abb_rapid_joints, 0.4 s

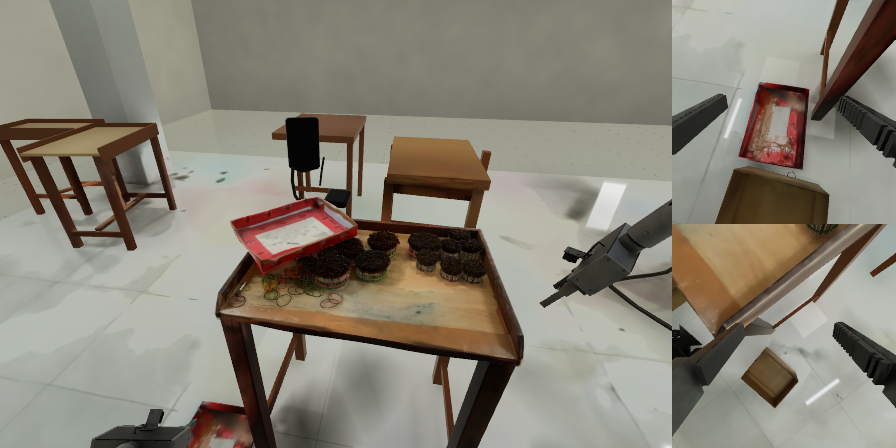R joints 166 -63 -81 -48 23 115 -59, 661 -469 108, 30 28 -91, 68 -74 0, 75. L joints -79 -88 103 -93 17 39 -20, 579 400 -233, 70 2 -71, 0 -100 -3, 92. Torso joints 428. Base. Camera 136 -2 578, 87 0 -49, 0 -100 0
T_ROB_R: MoveAbsJ [165.7,-63.1,-81.4,-48.3,23.4,115.2,-58.7], vmax, fine, tool0;
T_ROB_R: g_MoveTo 74.8;
T_ROB_L: MoveAbsJ [-78.9,-88.2,102.5,-92.9,16.5,38.9,-20.5], vmax, fine, tool0;
T_ROB_L: g_MoveTo 92.0;
Set_torso [428.3];
Set_base [0.0,0.0,0.0];

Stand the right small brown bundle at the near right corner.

T_ROB_R: g_MoveTo 74.3;
Set_base [17.4,-10.2,2.2];
